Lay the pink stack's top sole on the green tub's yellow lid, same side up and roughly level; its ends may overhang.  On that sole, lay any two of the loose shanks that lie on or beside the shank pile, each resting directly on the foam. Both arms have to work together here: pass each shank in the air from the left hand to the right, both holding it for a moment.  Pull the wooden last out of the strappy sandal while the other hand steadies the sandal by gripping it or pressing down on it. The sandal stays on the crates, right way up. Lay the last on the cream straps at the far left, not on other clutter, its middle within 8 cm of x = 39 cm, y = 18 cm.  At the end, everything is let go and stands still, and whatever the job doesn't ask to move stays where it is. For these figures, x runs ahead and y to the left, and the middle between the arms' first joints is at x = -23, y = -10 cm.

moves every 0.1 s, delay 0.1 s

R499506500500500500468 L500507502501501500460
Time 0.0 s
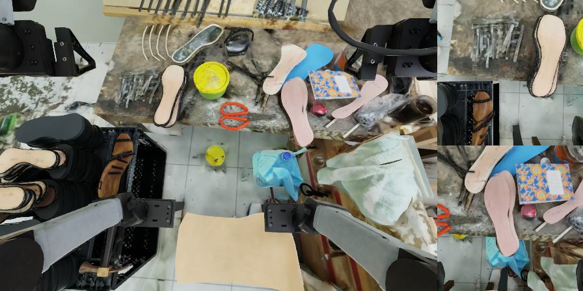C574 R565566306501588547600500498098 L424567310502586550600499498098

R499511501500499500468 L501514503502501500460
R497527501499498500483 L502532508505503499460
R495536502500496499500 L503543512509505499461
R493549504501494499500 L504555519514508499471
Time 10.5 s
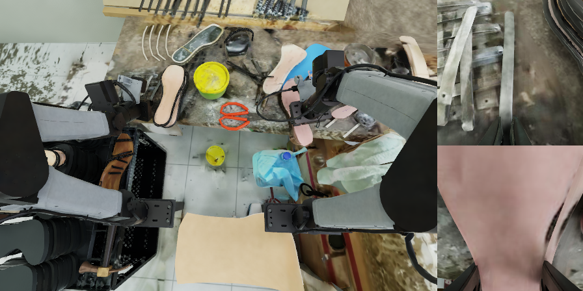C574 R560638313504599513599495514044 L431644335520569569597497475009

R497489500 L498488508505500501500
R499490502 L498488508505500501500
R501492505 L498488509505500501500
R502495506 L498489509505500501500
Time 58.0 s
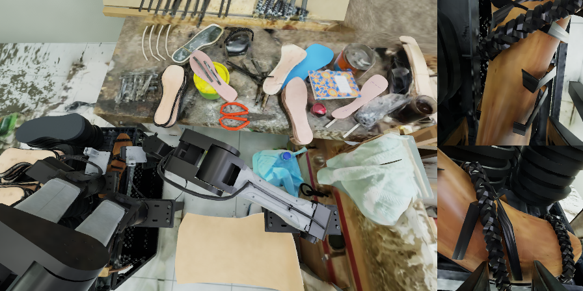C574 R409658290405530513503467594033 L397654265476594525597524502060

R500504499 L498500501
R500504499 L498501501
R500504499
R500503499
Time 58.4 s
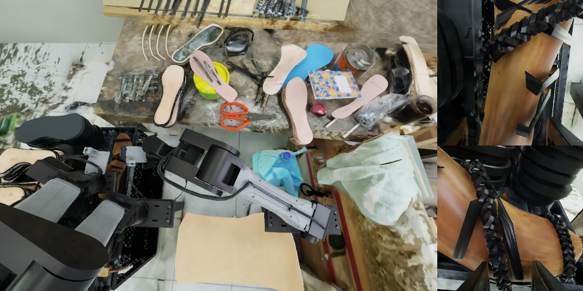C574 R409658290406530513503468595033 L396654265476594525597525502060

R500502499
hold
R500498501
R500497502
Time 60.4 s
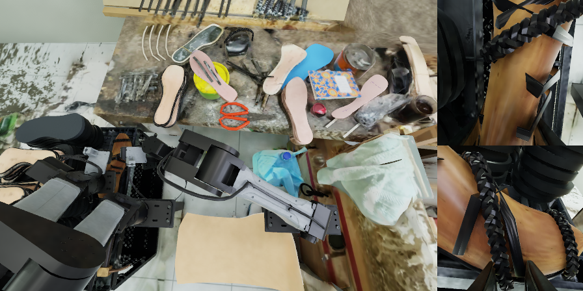C574 R409659290406531514503467594019 L396654265476594525597525500039

R500500499499499500493 L500499500500499500477
R500500498499499500493 L500499500500499500477
R500500498499499500493 L500499500500499500477
hold
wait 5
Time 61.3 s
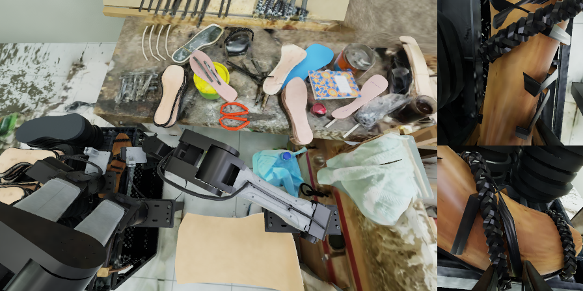C574 R409659290406531514503466594019 L396654265476594525597525500039

R500500500 L499499498
L498497497
R500500503 L498494492497499500490
R500500505 L497492488496500500490
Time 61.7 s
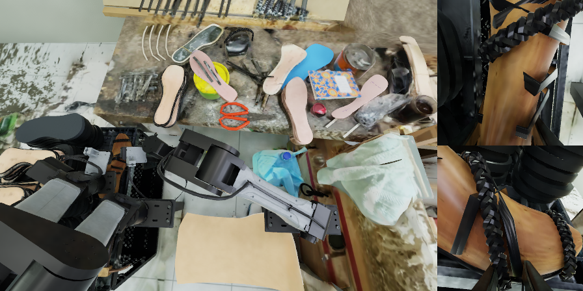C574 R409659290406531513502467594019 L397653265476594525597524502038

R500500506 L496489485494501501490
R500501509 L495487485493502501490
R500500512501504500490 L494488487493503502490
R500501514502506499490 L493488488493504503490
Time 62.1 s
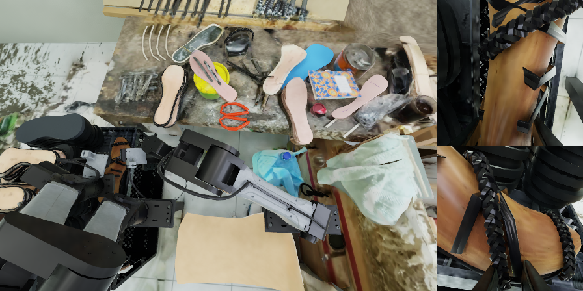C574 R408659287405531506496469595018 L398651261478595522598522504038

R501501515502507499504 L493489488493504503490
R501501515502508499500 L491488488493504504490
R502501516503508499500 L491488488492504504490
R502501518503509499500 L491490490493504504490
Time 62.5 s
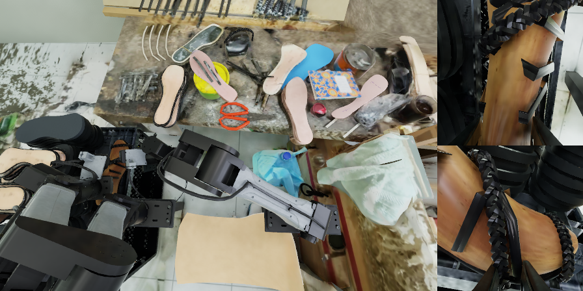C574 R408659285405530504494471595018 L397650259478596519597522503037

R503501519504509499500 L491490491493504504490
R503501519504509499500 L491490490493503504490
R503501519504509499500 L491490491494503504490
R503502519504510499500 L491491492494503504490
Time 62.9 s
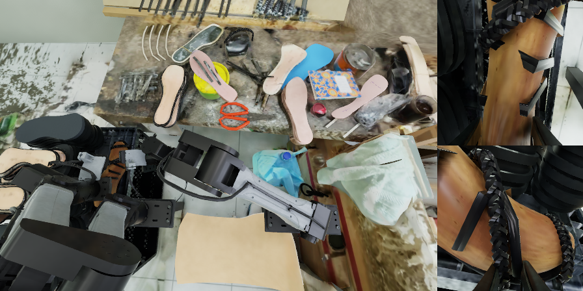C574 R408658285405530503494471596017 L397649258478596518597522502037

R503502519504510499500 L491492493495503504490
R503501519504509499500 L491492494495503503490
R503502519504509499500 L491493494495503503490
R503502518504509499500 L491493494495503503490
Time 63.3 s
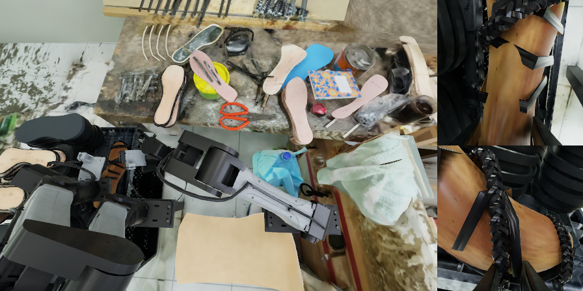C574 R407658285405530504495471595017 L397648258478596518597523501037

R503502518503509499500 L492494494495502503490
R504503518503508498500 L493496494496501503490
R504504518503508498500 L494498494496500503490
R505504517503508498500 L495499495496500503490
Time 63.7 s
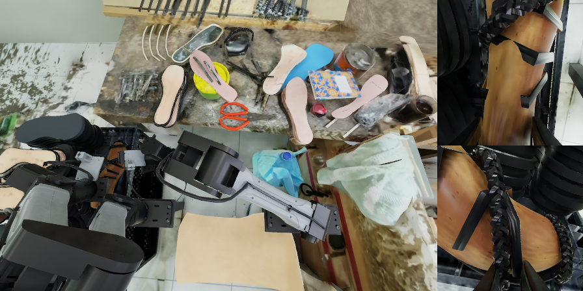C574 R407658285404529505496470595017 L396647258477596517597523499037

R505505517502508498500 L495499495497500503490
R505505517502507498500 L495499495497499502490
R505505517502507498500 L495499495497499502490
R505504517502507498500 L496499495497499502490
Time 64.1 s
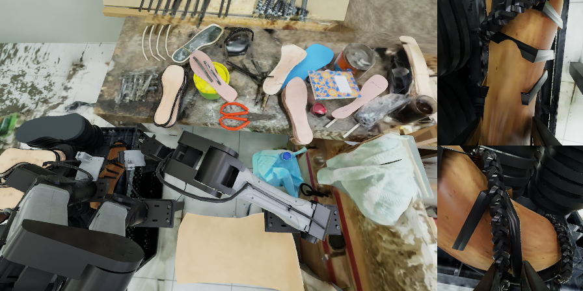C574 R407658285404529505496470595017 L396647258477596517597523498037

R505504516502507498500 L496499495497499502490
R505504517502507498500 L496501494498498502490
R505504518502507498500 L496502493499498502490
R505505521502507498500 L496504493
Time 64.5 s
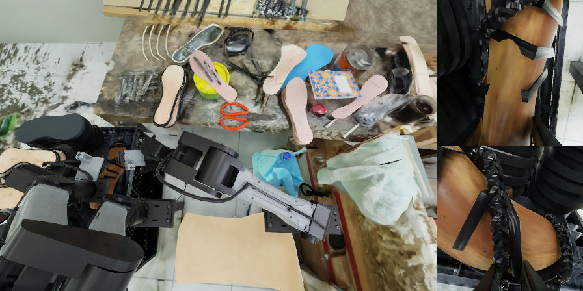C574 R407658285405529506496470595017 L396647257478596517597523497037

R505505524502507498500 L496506493501498502490
R505505526502507498500 L497506494
R506505528502507498500 L499506494
R508506528501507498500 L500506495
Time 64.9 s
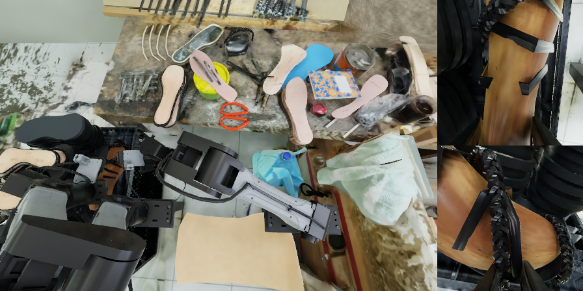C574 R406657285404529506496468595017 L395647256477596518597523498037

R509506528501507498500 L501506496
R509506527501507498500 L501506496
R508506525501507498500 L501506496
R508505523501506498500 L500506496
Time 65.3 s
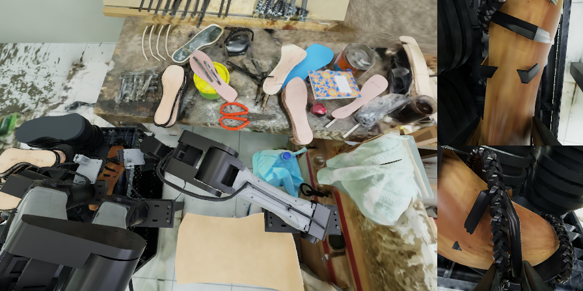C574 R406658287405530507497468595017 L396647256478596518597523498037

R507503521501506499500 L499506496499498502490
R505502517500505499500 L498505496499498502490
R504502514500504499500 L498504497499498503490
R504502514500504499500 L497503498499498502490
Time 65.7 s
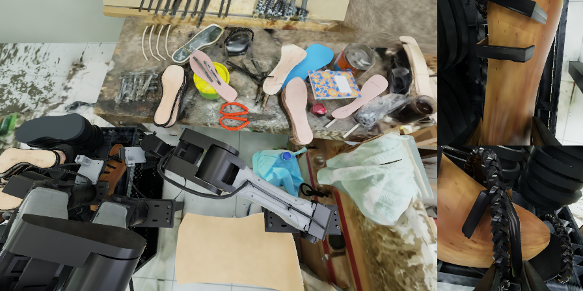C574 R407659289405530508498467594017 L396648256478596518597523498037

R504502513499504499500 L497502498
R504502512499504499500 L497501498
R505502512499504500500 L497500498
R505502512499504500500 L497500498
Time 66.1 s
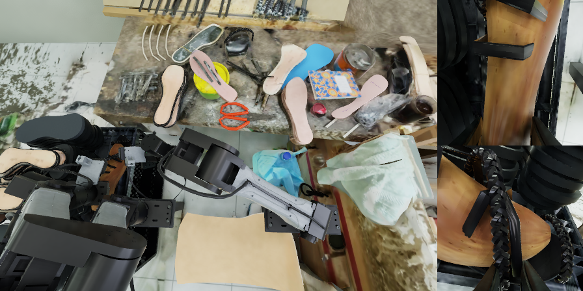C574 R407659289405530509498467594017 L396648256477596518597523499037

R505502512499504500500 L497500498
R505502512499504500500 L497500499
R505502512499504500500 L498499499
R505502512498504500500 L498499499
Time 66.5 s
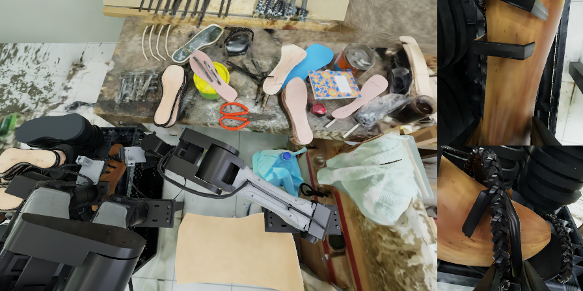C574 R407659289405530509498466594017 L396649255478596518597523499037

R504502512498504500500 L498499499
R504502512498504500500 L498499499
R504502512498504500500 L498496497498500502490
R505502512498504500500 L498494495497500502490
R505502512498504500500 L497487490492500502490
R505502512498504500500 L497480486489500501490
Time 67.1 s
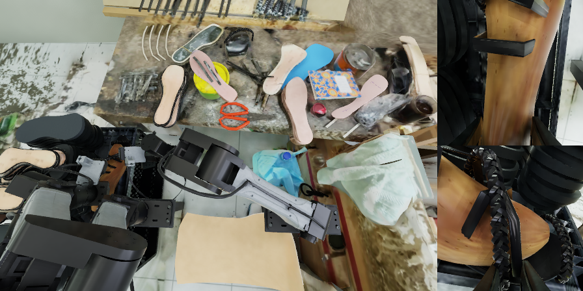C574 R407659290405530509498466594017 L396648255477596516597524498037

R505502512498504500500 L496474483486500501490
R505502511498504500500 L496471482485500501490
R504502508498503500500 L498473486487500500490
R501502497 L503477492490502498490
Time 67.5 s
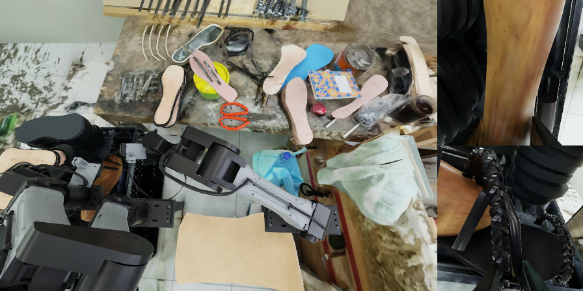C574 R409659296406530516505466594017 L393641246471596496596529496037

R497502482498496500500 L508484499495503495490
R494502474498493500500 L511489504499503493490
R494502473498493500500 L511492507502503493490
R495502472498493500500 L511494509504504493490
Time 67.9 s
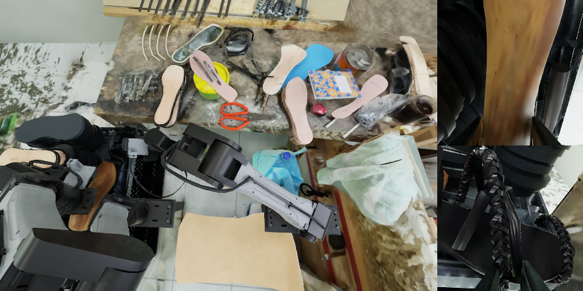C574 R409659298407530519508466594017 L392637243469594486595530494037

R495502472498493500500 L511496511505504492490
R495502473498493500500 L511496512506504492490
R495502473498492500500 L511497513507505492490
R495502472498492500500 L510497514507505493490
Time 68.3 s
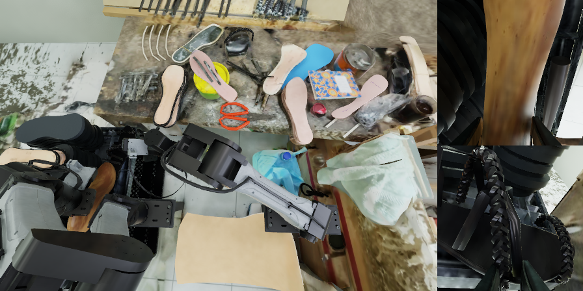C574 R409659298407530520508465593017 L392637242470594483595530494037

R495502473498492500500 L510498515508505493490
R496502476498492500500 L510498515508505493490
R495502478498493499500 L509498515508505493490
R495502479498493499500 L507499516508504494490
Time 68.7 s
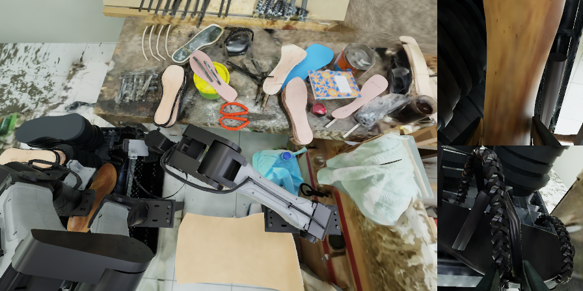C574 R410659298407530520509465593017 L393636242472594483596528494037

R495502481498493499500 L505500516508504496490
R495502483498493499500 L504502513507502497490
R496502484498494499500 L503503509506501498490
R496502484498494499500 L502502506504500498490
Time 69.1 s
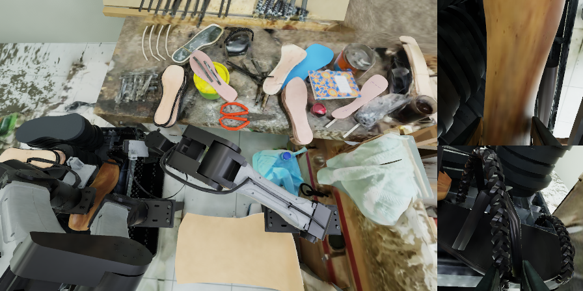C574 R410659297407530520509465593017 L394636245474596488597525492037

R496501485498494499500 L501501504
R496501485498494499500 L500501502
R496501485498494499500
R496501486498494499500
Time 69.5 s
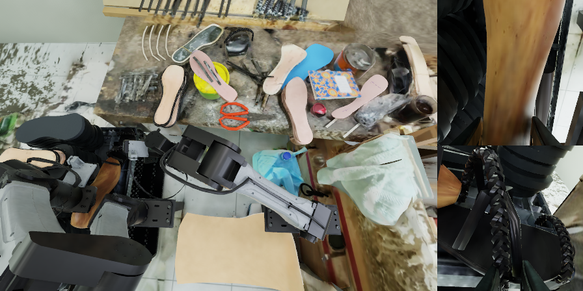C574 R410659297406530519508466594017 L395636246476596490597524492037

R496502486498495499500
R498502491498496498500
R502502502
R504502509 L498499500
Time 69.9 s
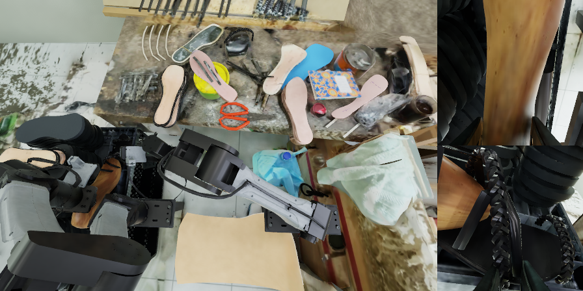C574 R408659290405529512501467595017 L395636245476597490597523492037

R504502510500503498500 L498499500
R504502511500503498500 L498499501
R504502511501503499500 L498499501
R504502510501503499500
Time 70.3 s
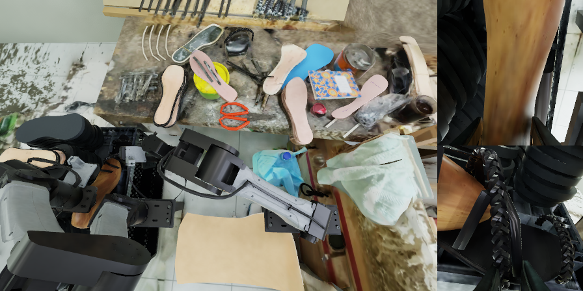C574 R408659290405530511501468595017 L395636245476597490597523492036

R503502508
R503502507
R503502507 L498495498498500501490
R503502507 L498490496495500501490
R503502507 L498481491489500502490
R502502507 L497474486483500502490
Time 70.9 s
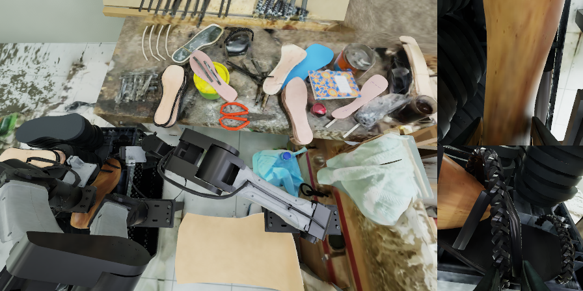C574 R408659290405530511500468595017 L395635245476596488597523491036

R502502506 L496468477480499503490
R502502505 L496464469478497503490
R502502505 L497458469482497503490
R502502505 L499454472486498502490
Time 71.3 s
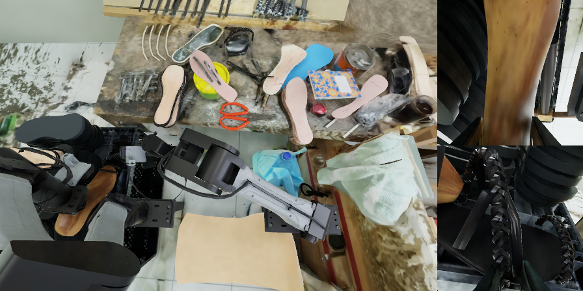C574 R408659290405530510500468595017 L393626242474594476596523486036

R502502505 L503454479492499500490
R501502504 L507456486496500498490
R501502503 L515463507504502494490
R501501503 L521470525511503491490
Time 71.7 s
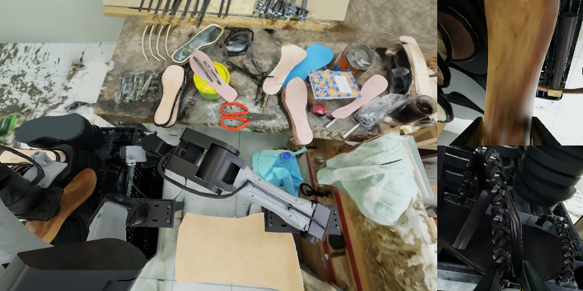C574 R408659290405530511500467595017 L390610240469591474595529489036

R501501503 L524470548520503490490
R501501503 L526469563527502489490
R501501502 L526472569528500489490
R501501502 L525477570526500489490
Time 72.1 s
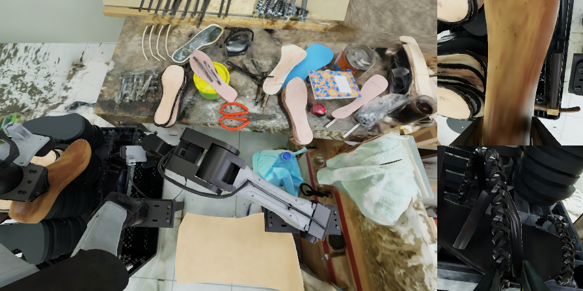C574 R408659291405530511501467595017 L393598257470595497595529489036

L525487574521501488490
L523493578518503489490
L519498585515504492490
L514498590515505495490
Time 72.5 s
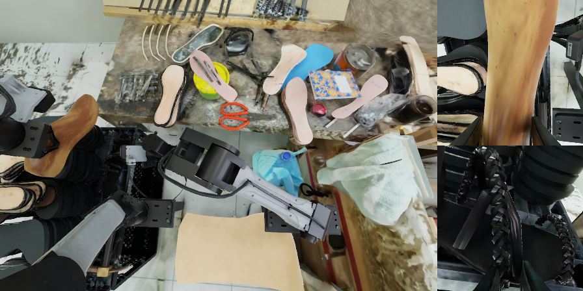C574 R408659291406531512501467594017 L400593285480596519597522487036

L512497593515506497490
L510496595516507497490
L510496595516508498490
L511496596517509498490
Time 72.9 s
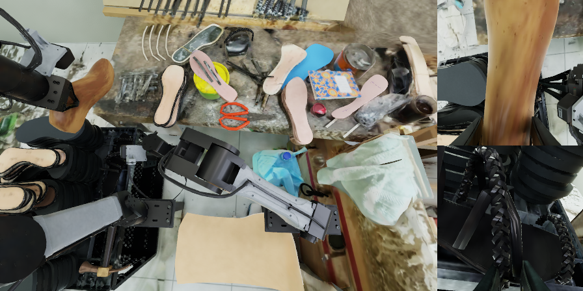C574 R408659291406531513502467594017 L403594313486594529596521480036

L513500596516511498490
L516503595515513497490
L518511594513514497490
L520516592512516498490
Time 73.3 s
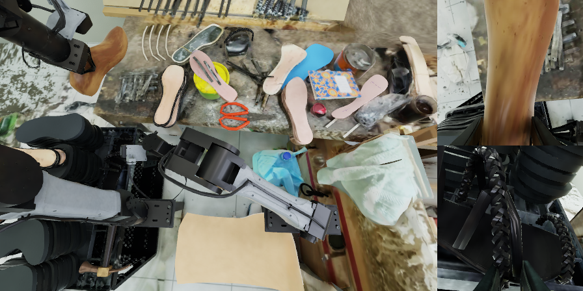C574 R408659292406531513502467594017 L407598342491592539594520472036

R499500498 L521521588511517498490
R499500498 L523523585510518498490
R499500498 L521518575510517498490
R499500498 L519513565509516499490
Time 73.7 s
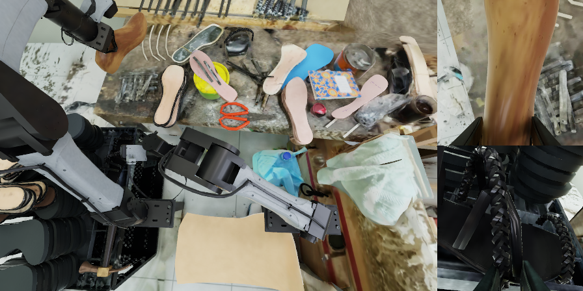C574 R408659292406531513502467594017 L411608364498591542591520462036

R499500498 L516505548508514499490
R499500498 L513499536507511499490
R499500498 L511497522505509499490
L510497515504508498490
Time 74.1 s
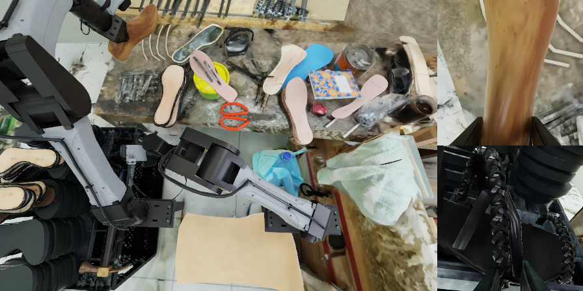C574 R408659292406531513502467594017 L413613379502588547587522456036

L510497510503507498490
L510498508503507498490
L509497507503506498490
L509496506503506498490
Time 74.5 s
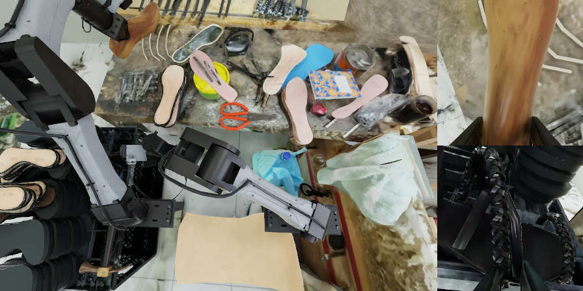C574 R408659292406531513502467594017 L414614381503588547586522454036

L509495506503505498490
L509495506503505499490
L509495506504505499490
L508495506503505499490
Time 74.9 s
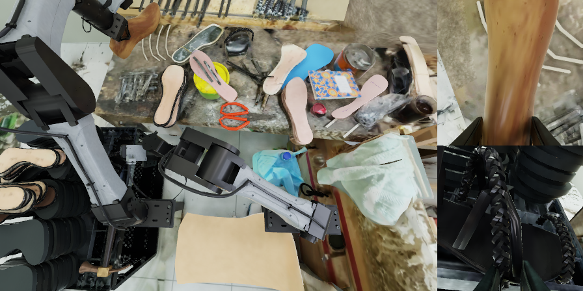C574 R408659292406531513502467594017 L415614382504588547585522452036

L505496505503503499490
L502496505503502499490
L499497504
L498498503
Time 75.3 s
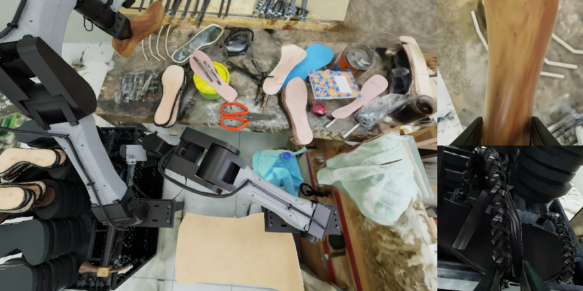C574 R408659292406531513502467594017 L417613383507587548584521450036

L498499501
L498499500
hold
hold
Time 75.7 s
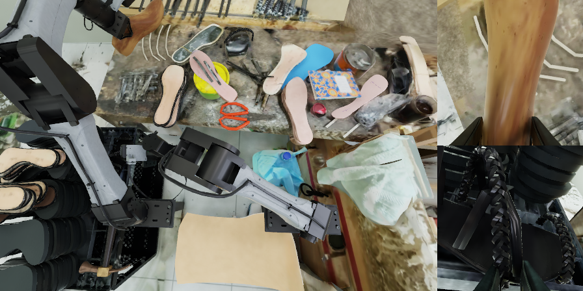C574 R408659292406531513502467594017 L417613383507586550584522450036

hold
hold
R500500499500500500518 L501503499
R500500499500500500518 L501505499
R499498499500500501511 L501512500499499501490
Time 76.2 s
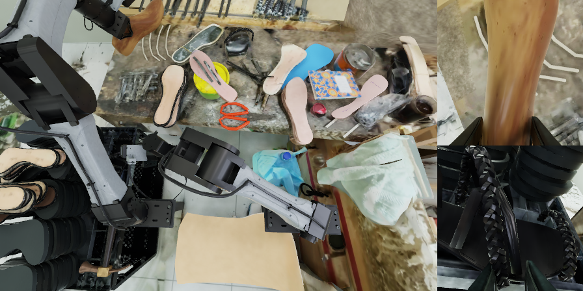C574 R409660292406532513502468595028 L417613383507586550584522450036

R497492500 L501518500
R503487500502499503500 L501523502498499501490
R509485499502499503500 L502526503
R517482498502500503500 L503523505499499502490
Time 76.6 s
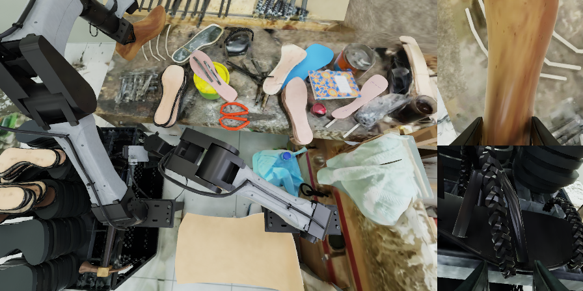C574 R411663291407535513502470595034 L417619383507587549584521449036

R517475499503499504500 L503526504498498502490
R511463501504499507500 L502525502497498502490
R500454504506498510500 L500522501497498502490
R497453504506498511500 L498521500497497502490
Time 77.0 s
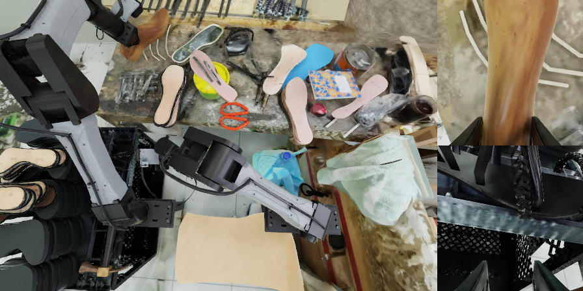C574 R419666290409540513502472596034 L418623385507587549583522449036

R498458502506498510500 L498520500497497502490
R500463501505498508500 L498521499497497502490
R499465502505498508500 L499521499497497501490
R498464503505498508500 L499522498497497501490
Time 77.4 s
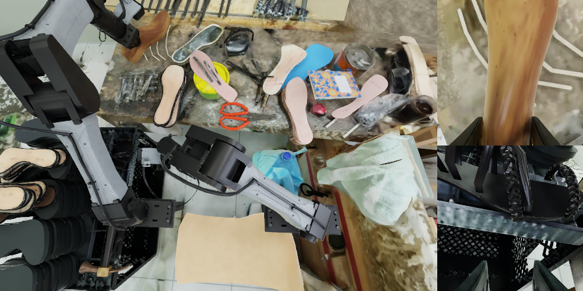C574 R422664289409538514502472596034 L418625385507587549583522449036

R498463503505497508500 L498521497497498501490
R496465502505497508500 L498519497497498501490
R494465502505497508500 L498516497497498501490
R494466502505498508500 L498514498498498502490
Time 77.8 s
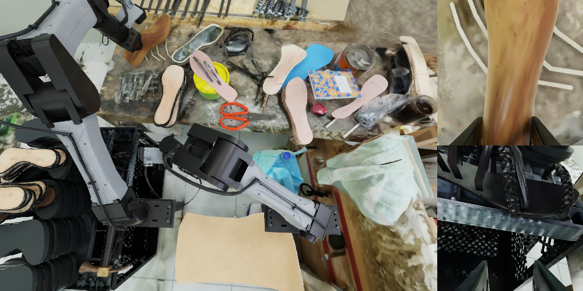C574 R423663290408538513502472596034 L418628385507587548583522449036

R494468502505498507500 L498513498498498502490
R493468502505498507500 L498513497497498501490
R492467503505498507500 L498510497497498501490
R492468503505498507500 L498509498498498501490
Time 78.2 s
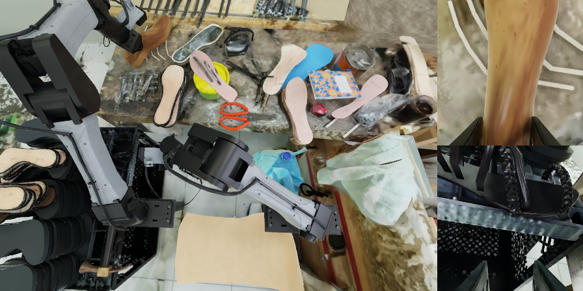C574 R423663289408538513502472596034 L418629385506587548583522449036

R492468503505498507500 L498509498498498501490
R493472503505498507500 L499508498498498501490
R495482502504498505500 L500507498
R499495500 L500504498
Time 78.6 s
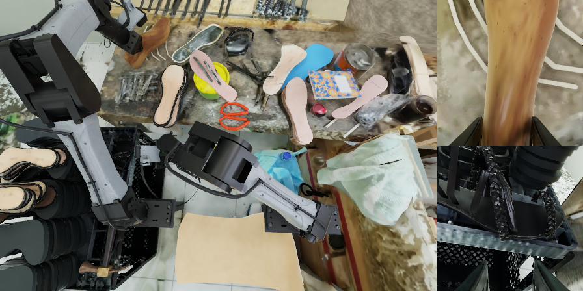C574 R421654290406530513503468595034 L417630384505588547584522450036

R501503499 L500502499
R501504499
R501504499
R501504499
